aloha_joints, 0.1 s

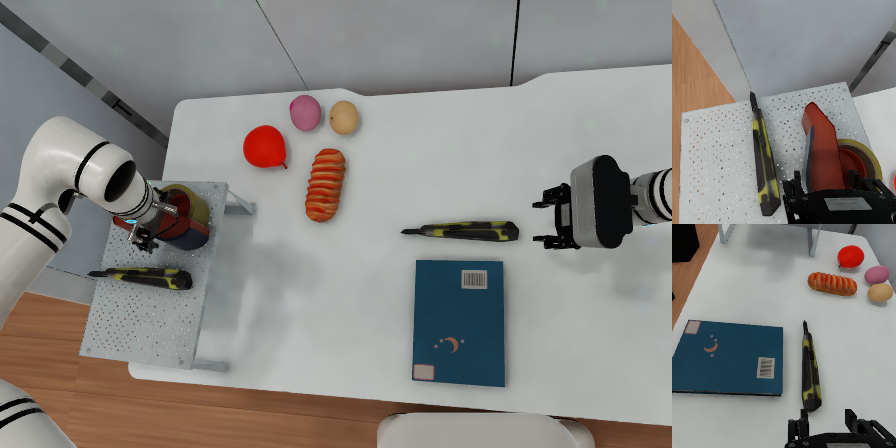R joints 54 77 33 67 -64 43 -78, 395 -89 126, 13 53 -84, 99 -1 15, 45. L joints -47 -49 139 77 -77 -78 -103, 370 489 218, 9 37 -92, 97 -24 0, 60. Camera 150 -2 919, 29 26 -92, 6 -96 -26
[-0.824, -0.860, 2.428, 1.339, -1.351, -1.354, -1.803, 0.95, 0.942, 1.343, 0.577, 1.177, -1.115, 0.759, -1.362, 0.72]

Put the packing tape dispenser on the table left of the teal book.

[-0.801, -0.898, 2.445, 1.310, -1.327, -1.316, -1.799, 0.96, 0.942, 1.343, 0.577, 1.177, -1.115, 0.759, -1.362, 0.72]
